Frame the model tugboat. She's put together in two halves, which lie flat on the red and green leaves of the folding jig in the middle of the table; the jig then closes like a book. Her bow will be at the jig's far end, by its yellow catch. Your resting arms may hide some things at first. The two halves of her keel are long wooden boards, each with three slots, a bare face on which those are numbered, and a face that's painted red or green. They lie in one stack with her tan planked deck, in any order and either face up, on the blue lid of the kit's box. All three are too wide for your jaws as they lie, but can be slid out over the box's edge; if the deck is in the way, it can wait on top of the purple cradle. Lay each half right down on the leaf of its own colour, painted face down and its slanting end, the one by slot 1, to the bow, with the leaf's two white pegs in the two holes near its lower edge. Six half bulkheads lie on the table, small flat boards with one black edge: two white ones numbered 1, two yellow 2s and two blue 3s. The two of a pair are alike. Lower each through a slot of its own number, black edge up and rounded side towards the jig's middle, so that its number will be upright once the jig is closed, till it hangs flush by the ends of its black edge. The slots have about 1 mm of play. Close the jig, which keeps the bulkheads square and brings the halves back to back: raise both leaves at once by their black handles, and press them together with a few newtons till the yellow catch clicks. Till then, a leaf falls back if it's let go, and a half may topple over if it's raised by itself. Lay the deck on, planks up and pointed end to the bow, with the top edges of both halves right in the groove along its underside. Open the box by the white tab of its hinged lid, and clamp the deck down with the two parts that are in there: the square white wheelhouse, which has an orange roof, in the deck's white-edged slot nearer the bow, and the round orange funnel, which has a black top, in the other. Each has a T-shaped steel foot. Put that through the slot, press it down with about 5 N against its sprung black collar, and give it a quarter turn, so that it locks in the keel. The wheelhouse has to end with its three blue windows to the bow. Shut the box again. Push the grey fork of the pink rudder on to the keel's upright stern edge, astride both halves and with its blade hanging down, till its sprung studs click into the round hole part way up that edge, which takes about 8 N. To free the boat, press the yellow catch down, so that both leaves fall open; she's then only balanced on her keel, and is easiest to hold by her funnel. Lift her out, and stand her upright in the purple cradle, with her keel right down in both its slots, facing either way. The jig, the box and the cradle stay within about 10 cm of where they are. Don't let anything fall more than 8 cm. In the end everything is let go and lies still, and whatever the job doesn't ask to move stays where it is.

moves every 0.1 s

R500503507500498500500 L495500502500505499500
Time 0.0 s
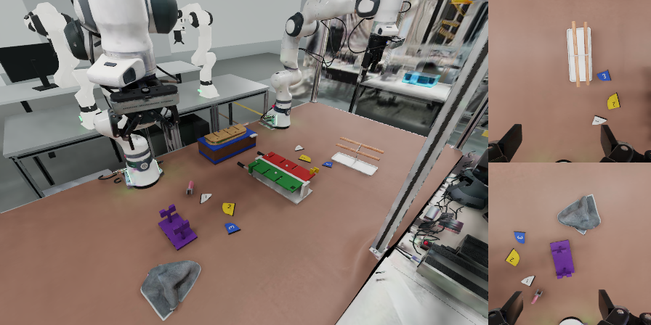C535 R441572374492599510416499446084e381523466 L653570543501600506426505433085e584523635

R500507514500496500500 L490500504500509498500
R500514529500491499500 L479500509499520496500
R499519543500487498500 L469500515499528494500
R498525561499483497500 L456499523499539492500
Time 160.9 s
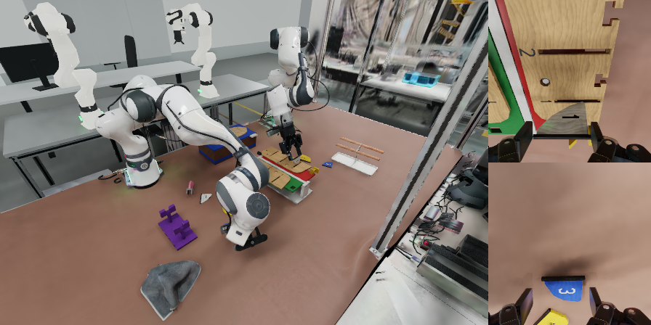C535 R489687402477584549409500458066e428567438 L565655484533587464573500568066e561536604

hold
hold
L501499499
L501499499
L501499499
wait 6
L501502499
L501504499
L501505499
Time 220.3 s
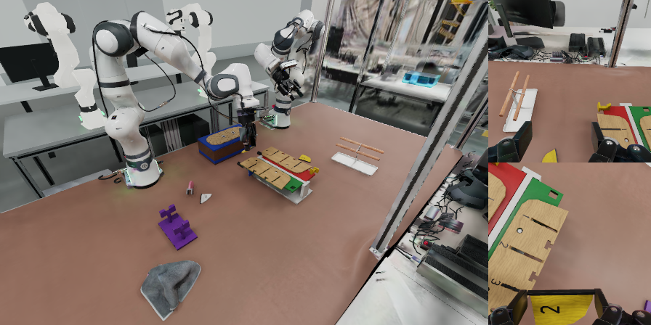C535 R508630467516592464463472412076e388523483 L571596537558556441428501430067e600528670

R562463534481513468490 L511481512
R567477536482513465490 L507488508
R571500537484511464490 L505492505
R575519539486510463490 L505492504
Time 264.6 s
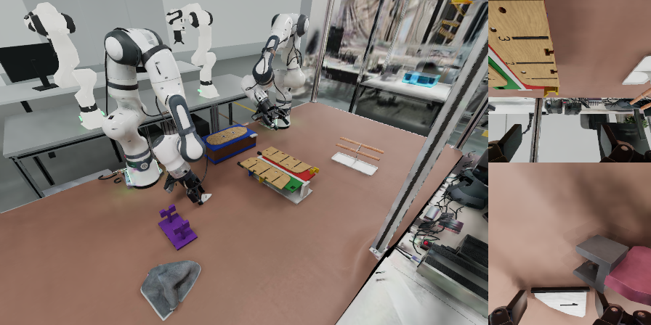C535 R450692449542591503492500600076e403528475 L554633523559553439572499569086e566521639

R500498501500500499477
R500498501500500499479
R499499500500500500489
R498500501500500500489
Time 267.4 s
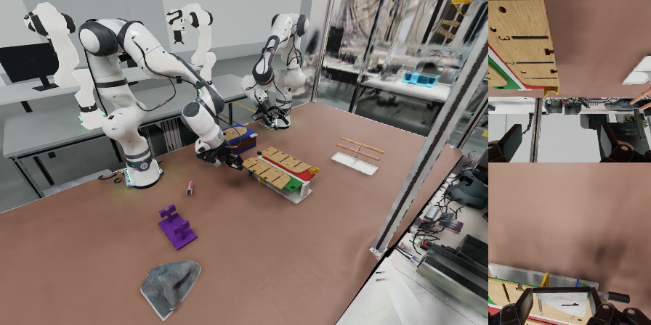C535 R493651462542588523423521561065e381521479 L554633523559553439572499569086e566521639

R543474525473465509490
R536483516469468511490
R533489507466471511490
R534494496463474510490
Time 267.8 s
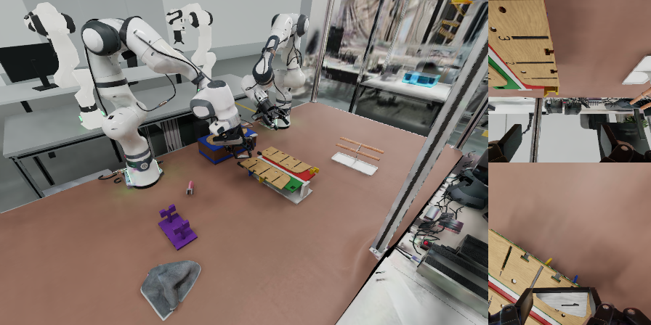C535 R500643467527596505406526522065e382521481 L554633523559553439572499569086e566521639

R537499489461476508490
R543502483459478506490
R549504480458479504490
R558505480456479501490
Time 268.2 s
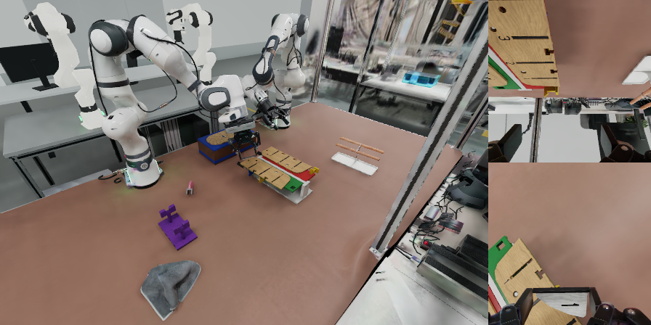C535 R506640461524592469403521487065e387522482 L554633523559553439572499569085e566521639

R565505482455478498490
R573507490456476494490
R579510498457474492490
R579515509462473491490
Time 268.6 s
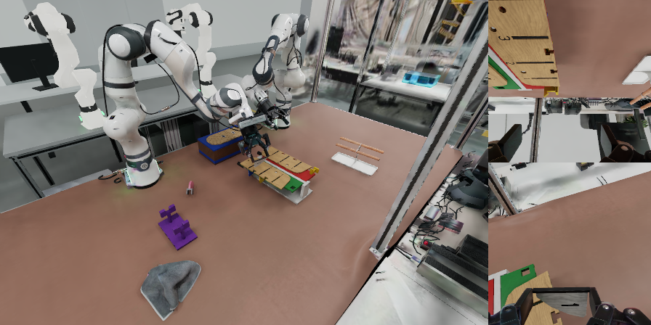C535 R520639454539568438411511455065e399526483 L554633523559553439572499569086e566521639

R577519516467473491490
R567524521475477492490
R559527521481480493490
R545532519488486494490
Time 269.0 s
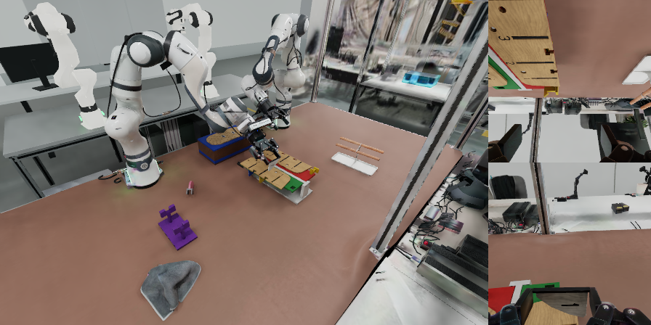C535 R534642455556547432423500436065e411532485 L554633523559553439572499569086e566521639

R536536517494489495490
R527537515498493496490
R522535515500495497490
R520527514500496497490
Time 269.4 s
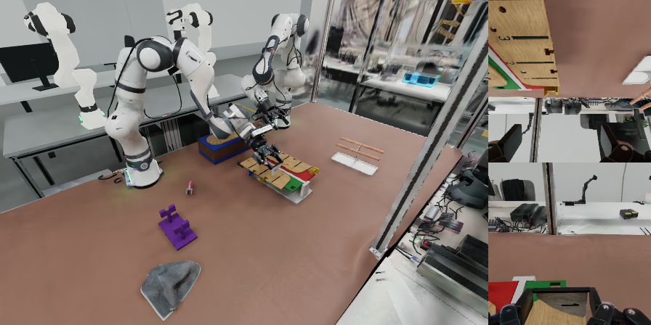C535 R538649456559544432426497433065e417536486 L554633523559553439572499569086e566521639

R519520515501496497490
R519516515501496497490
R518514515502496497490
R517514515502496497490
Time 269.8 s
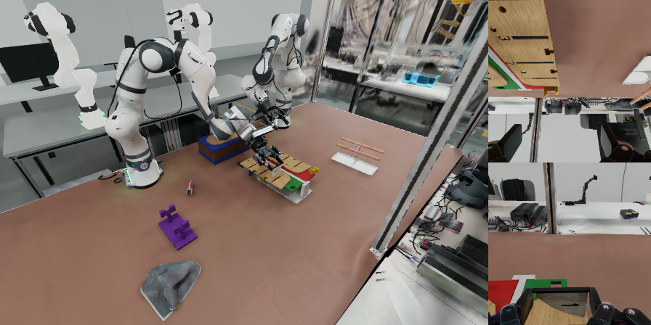C535 R538650456560543432426497433065e419537486 L554633523559553439572499569086e566521639

R517514514501496497490
R514515513502496498490
R510514509501498499490
R506510505
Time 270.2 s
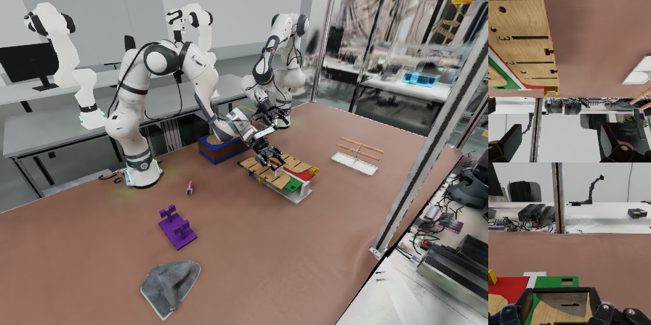C535 R542653459563542434428499431065e421539487 L554633523559553439572499569086e566521639

R503504501
hold
R498496499
R497496499
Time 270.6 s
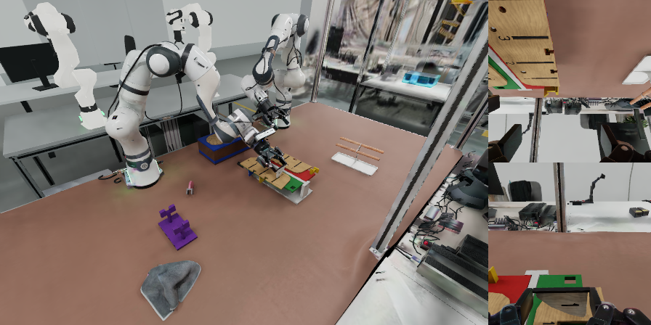C535 R543654460563542435428499431065e423541487 L554633523559553439572499569085e566521639

R496497500
R496497500
R496497500
R496497500
R496497500
R496497500
R496498499
R495500499
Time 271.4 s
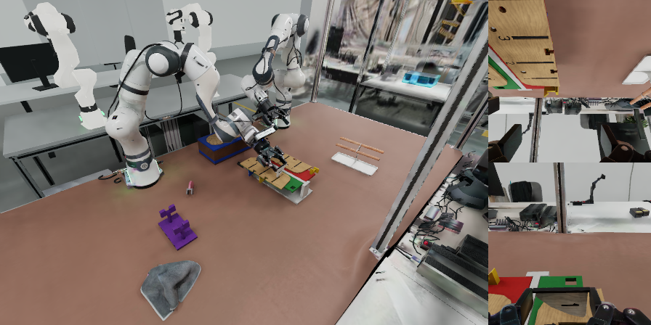C535 R543653460563542435428500430065e422540487 L554633523559553439572499569085e566521639

R496501499
R497501499
hold
hold
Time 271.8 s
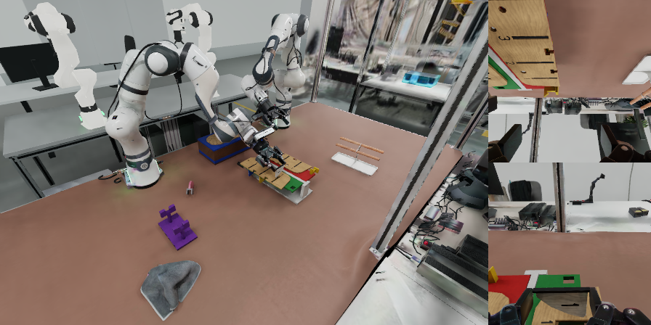C535 R542654460563542435428499430065e422540487 L554633523559553439572499569085e566521639

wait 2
R500502501
R499504503
R499506505500500501490
R499507507
R499506507
R500506507
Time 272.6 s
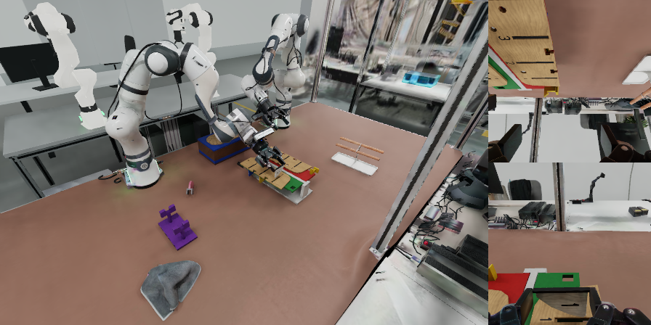C535 R541654460563543435428499430065e422540487 L554633523559553439572499569085e566521639

R501505506
R501504506
R501504505
R501504505
R501504504
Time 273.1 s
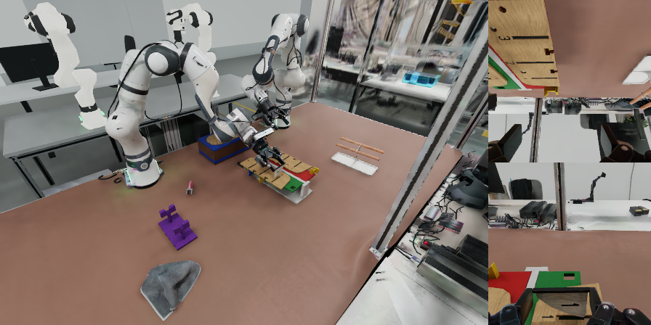C535 R541654461563543435429499430065e422540487 L554633523559553439572499569085e566521639

R501504503
R501504501
R501504499
R501503498
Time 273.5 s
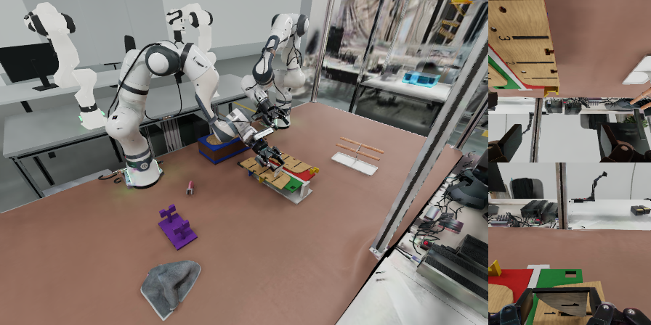C535 R541655462563543436429499430065e422540488 L554633523559553439572499569085e566521639

R501501498
R502500499
R502499500
R503499500
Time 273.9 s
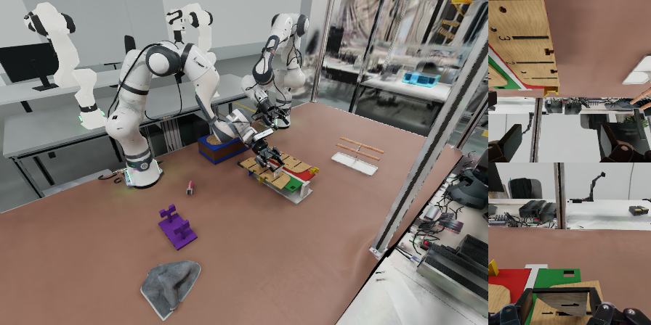C535 R541656461562543435428498430065e422540488 L554633523559553439572499569085e566521639

R503499501
R503500500
R502500500
hold
